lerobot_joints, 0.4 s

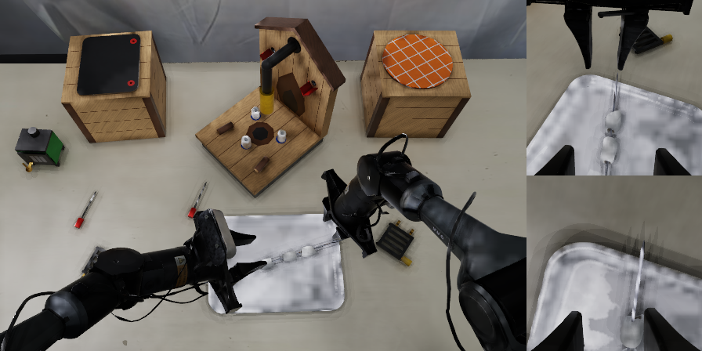R joints 23 105 -63 17 53 80, 287 -124 72, -2 19 -98, -92 -38 -5, 31. L joints -34 77 -28 79 -30 -58, 212 28 152, 31 -78 -54, -93 -36 0, 38. Camera 4 6 852, 45 0 -89, 0 -100 -1
{"right_j1.pos": 23.3, "right_j2.pos": 105.0, "right_j3.pos": -62.9, "right_j4.pos": 17.3, "right_j5.pos": 52.7, "right_j6.pos": 79.6, "right_grip.pos": 32, "left_j1.pos": -33.7, "left_j2.pos": 77.0, "left_j3.pos": -28.3, "left_j4.pos": 79.2, "left_j5.pos": -29.7, "left_j6.pos": -58.3, "left_grip.pos": 39}

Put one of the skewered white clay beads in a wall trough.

{"right_j1.pos": 20.3, "right_j2.pos": 104.2, "right_j3.pos": -61.2, "right_j4.pos": 21.8, "right_j5.pos": 55.5, "right_j6.pos": 80.0, "right_grip.pos": 33, "left_j1.pos": -33.7, "left_j2.pos": 77.0, "left_j3.pos": -28.3, "left_j4.pos": 79.2, "left_j5.pos": -29.7, "left_j6.pos": -58.3, "left_grip.pos": 40}
